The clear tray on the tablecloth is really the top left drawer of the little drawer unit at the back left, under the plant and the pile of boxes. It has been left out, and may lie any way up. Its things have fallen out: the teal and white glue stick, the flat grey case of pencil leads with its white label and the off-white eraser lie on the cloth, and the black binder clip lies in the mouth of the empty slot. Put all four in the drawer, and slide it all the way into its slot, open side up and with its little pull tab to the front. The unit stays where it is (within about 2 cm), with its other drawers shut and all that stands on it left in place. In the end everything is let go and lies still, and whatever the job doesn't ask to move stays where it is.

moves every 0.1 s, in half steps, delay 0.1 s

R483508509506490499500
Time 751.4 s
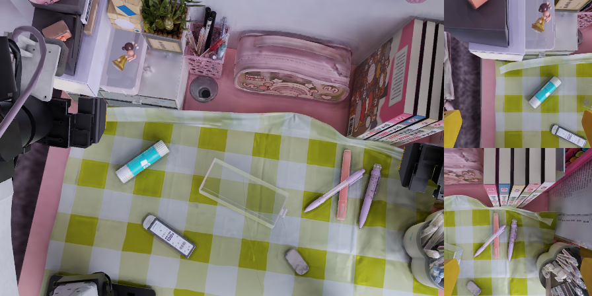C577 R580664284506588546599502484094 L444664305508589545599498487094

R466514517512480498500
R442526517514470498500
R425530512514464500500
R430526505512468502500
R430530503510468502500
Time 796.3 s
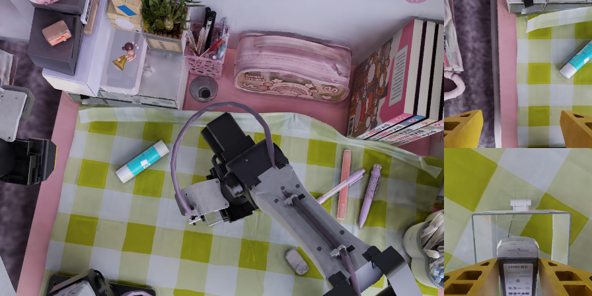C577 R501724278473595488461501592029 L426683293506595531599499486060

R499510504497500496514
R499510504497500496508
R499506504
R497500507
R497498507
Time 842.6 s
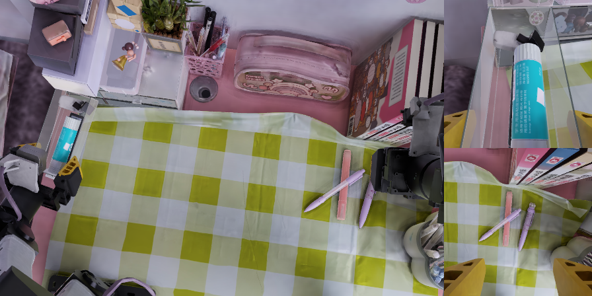C577 R569678285501595531600500496052 L425719301533538586594495467071

L500506500
hold
hold
hold
hold
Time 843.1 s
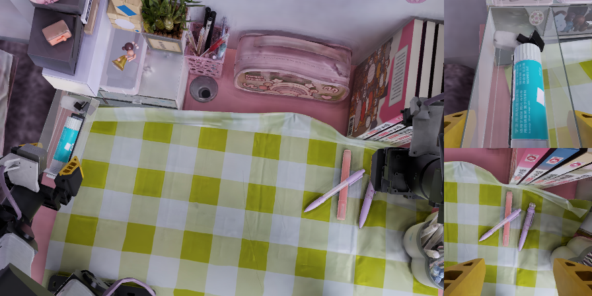C577 R569678285501595531600500496052 L425720301533539586594493466071

L501506496490498502490
L503510491480494501490
L499504494479494509490
L495504495480492513490
L491506497480492517490
L490506498480492517490
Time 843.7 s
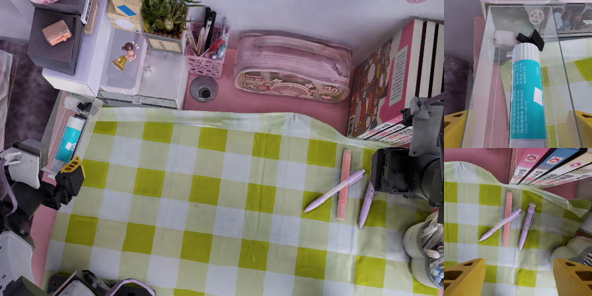C577 R569678285501595531600500496052 L427718301534546582594490467071

L487506496478490518490
L487508494478490518490
L485504496478490518490
L486502498481490519490
L480504501488490516490
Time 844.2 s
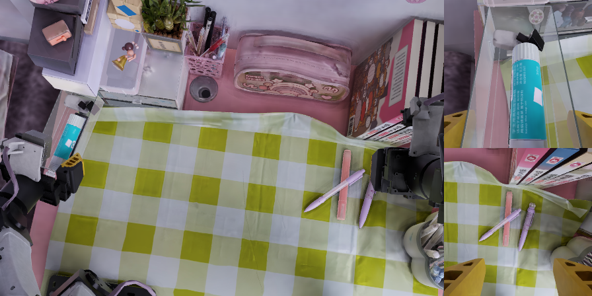C577 R569678285501595531600500496052 L427715301531555577594493467071

L474504504494488513490
L470506503495488507490
L468508503495486507490
L474508502495488505490
L480508499494490503490
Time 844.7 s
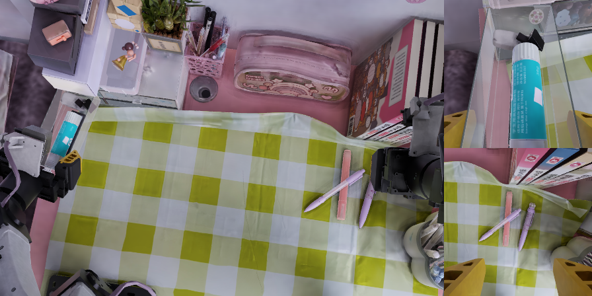C577 R569678285501595531600500496052 L426715303528558577595497468071

L481508497494490503490
L482508499494490503490
L481506505494486503490
L479506511494482503490
L484506513496480503490
L486506512496478501490
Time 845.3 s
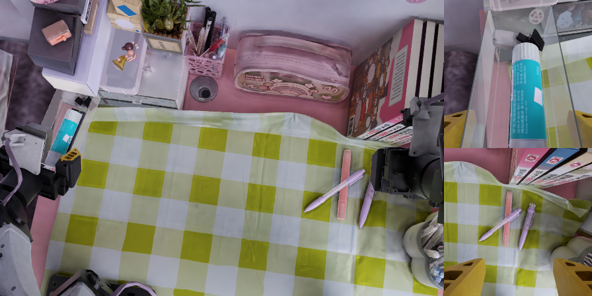C577 R569678285501595531600500496052 L426715304527558577595498468071

L489506506496476499490
L490506504496474499490
L493506497498478500490
L497506494498480500490
L499506492498484500490
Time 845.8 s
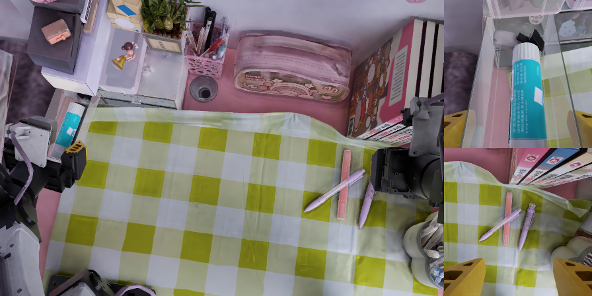C577 R569678285501595531600500496052 L428715307523558578596498473071

L497506492498486502490
L495508493498488502490
L493508491500490502490
L493508491500490502490
L493508491498490502490
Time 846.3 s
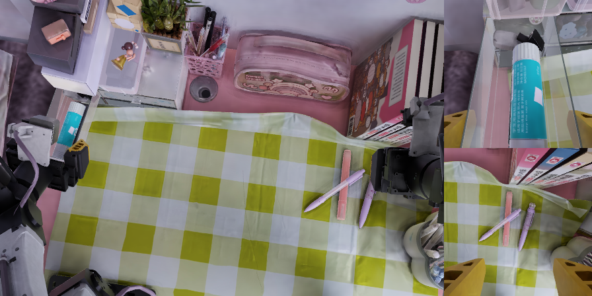C577 R569678285501595531600500496052 L429715307521559578597498475071

L493508491498490500490
L491506493498492500490
L493506495498494500490
L493504495
L493504497
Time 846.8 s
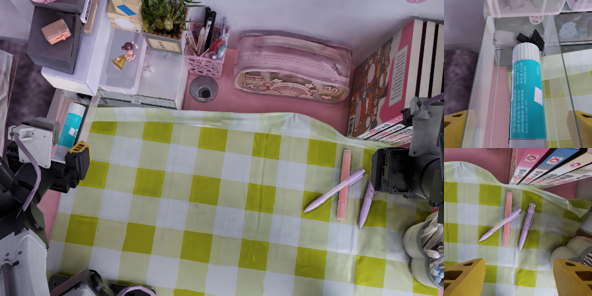C577 R569678285501595531600500496052 L429715306520558579597498477071

L493504497
L493504497
L494504499
L494504499
L494504499
L494504499
L494504499
L494504499
L494504499
L494504499
L496502501498494500490
L498502500498490500490
L504500501498490500490
L510498502498492500490
L509500503498494500490
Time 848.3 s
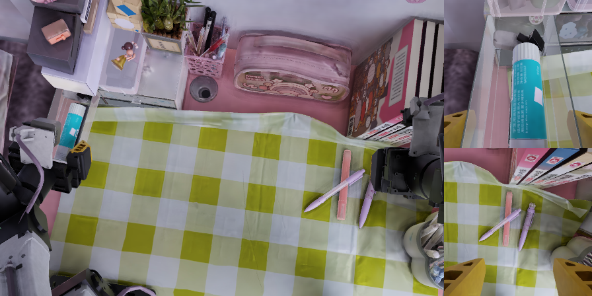C577 R569678285501595531600500496052 L429715306518558579598498479071

L507500503
L504498512500496502490
L501498520502494502490
L504498526
L506498527
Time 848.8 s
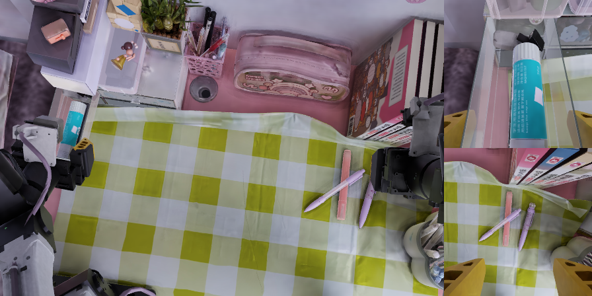C577 R569678285501595531600500496052 L430715307515558580598498483071

L506496527
L506496527
L506496525
L508496525
L510496525496502501490
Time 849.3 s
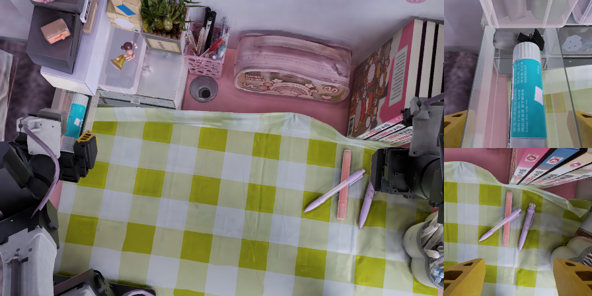C577 R569678285501595531600500496052 L431715311514557581599498484071

L512498522
L509496519
L508498515
L508498513
L508498511
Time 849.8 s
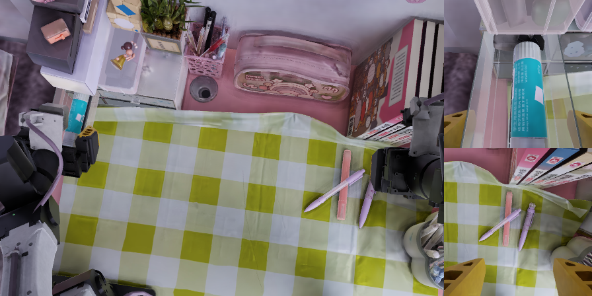C577 R569678285501595531600500496052 L431715313513558580599498485071

L508498511
L508498511
L507498507
L507498503
L506498501
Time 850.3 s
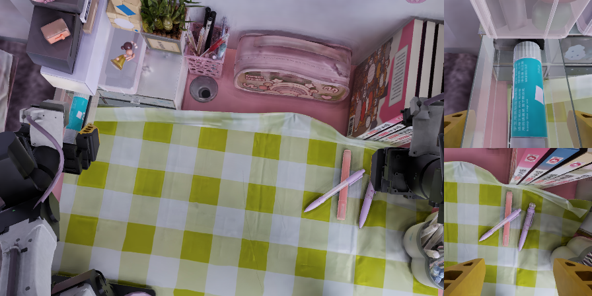C577 R569678285501595531600500496052 L432715314513559580599498485071

L506498501
L506500501
L506500501
L504500499
L504500499
L504500499
L504500499
L504500499
L504500499
L504500499500504500520
L504500499500504500520
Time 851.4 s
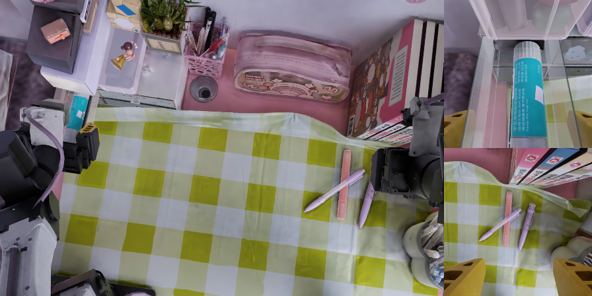C577 R569678285501595531600500496052 L432715314513560579599499485073

L504496501502504500513
L507492503504504499500
L507492503
L507492503
L506494485508504497500
L505498469510506496500
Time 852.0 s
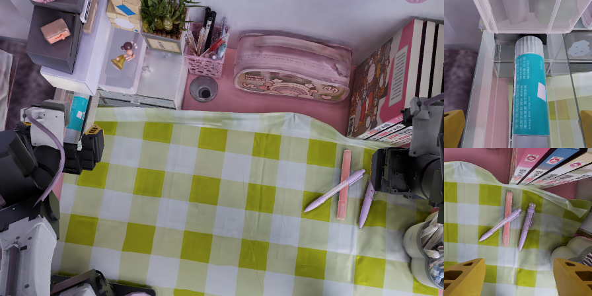C577 R569678285501595531600500496052 L431716314512560579599499485089

L503508439512506496500
L505524418512506496500
L506528420509504495500
L510526432507504495500
L512520458507506495483
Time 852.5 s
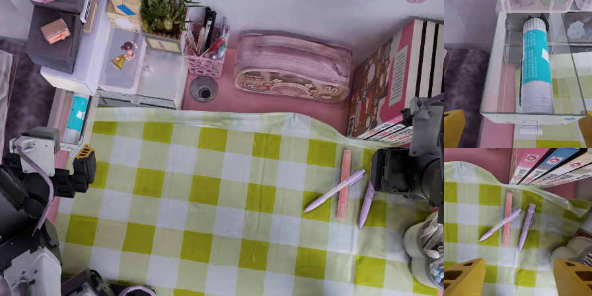C577 R569678285501595531600500496052 L428715303510553584599500488089

L514518475506506497483
L516520487503506495474
L515520490503504495482
L512524488501502494474
L514530484499502492482
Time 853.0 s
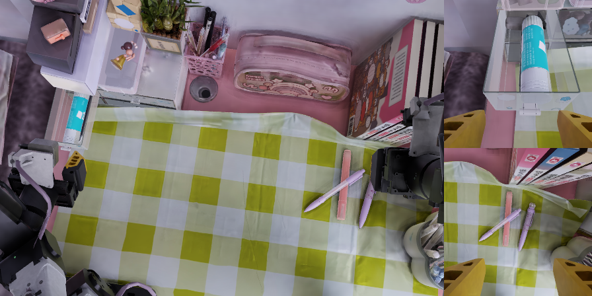C577 R569678285501595531600500496052 L428715300511549587599502486051

L514530484497502492491
L514528486497502492500
L510520502501500494500
L509514517503498495500
L514520522501498492500
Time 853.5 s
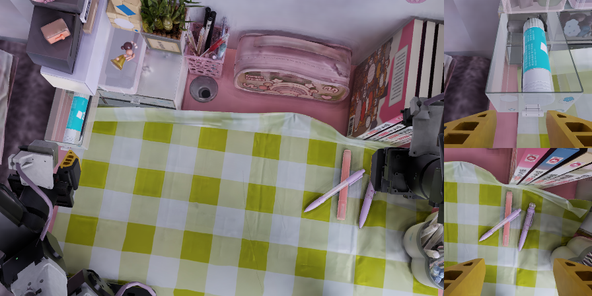C577 R569678285501595531600500496052 L427715302511545589599504486038

L516526522498496488500
L516528522498494486500
L515530520498494486500
L513530518498494486500
L513532518498494486500
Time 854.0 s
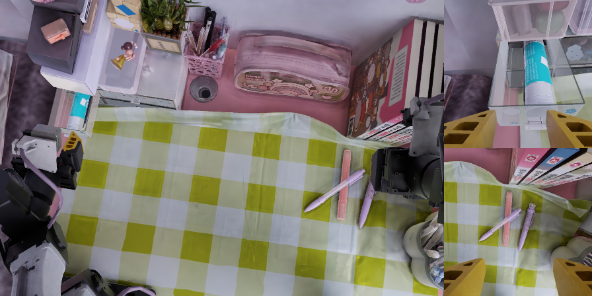C577 R569678285501595531600500496052 L428713310512538592599506485038

L513530518498494486500
L513530518498494486500
L511528519500494488500
L511524521500494488500
L511524521500496488500
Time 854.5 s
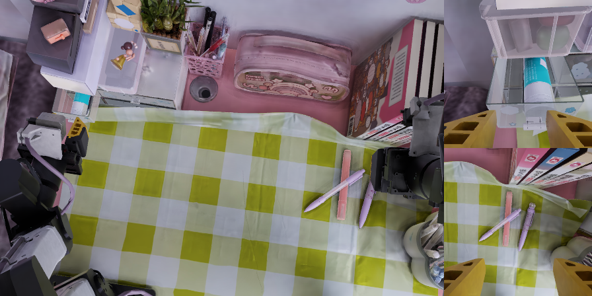C577 R569678285501595531600500496052 L430714317513531594599504485038

L508518525502496490500
L507516529504494489500
L505510534506494489500
L505512534504494489500
L503514532502494490500
